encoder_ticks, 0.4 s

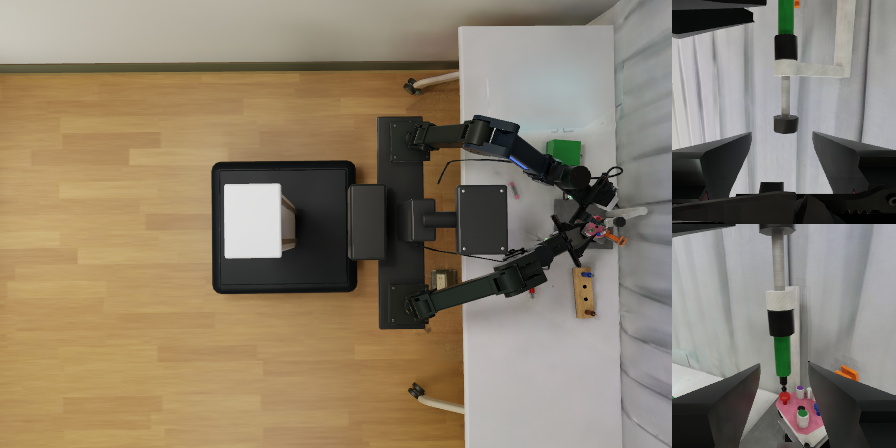R joints 23 144 61 88 -5 -176, 514 -15 170, 88 46 8, 46 -88 -3, 41. L joints -20 112 65 35 16 2, 516 24 289, 81 -56 -18, 57 82 0, 61. Camera -266 -50 1983, 2 2 -100, 100 1 2
2305,3685,2737,3046,1997,44,41,1824,3318,2789,2450,2235,2076,61

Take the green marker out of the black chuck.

2320,3705,2753,3057,2034,23,40,1824,3318,2789,2450,2235,2076,60
